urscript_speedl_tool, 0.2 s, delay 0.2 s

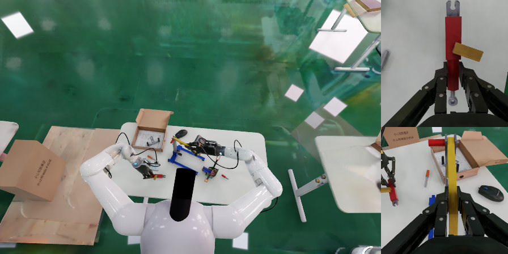R -6 1232 612, -78 51 38, 44 1 90, 12. L -254 1432 473, 25 97 -4, -3 -3 -100, 18. Camera 1495, 1 85 52, 100 -1 0

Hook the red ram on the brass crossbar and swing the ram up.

speedl(in_tool([0.000, 0.000, 0.000, 0.00, 0.00, 0.00]), a=5) # right
rq_move(255) # right
speedl(in_tool([-0.205, -0.134, -0.012, 0.28, 0.04, -0.97]), a=5) # left
rq_move(243) # left
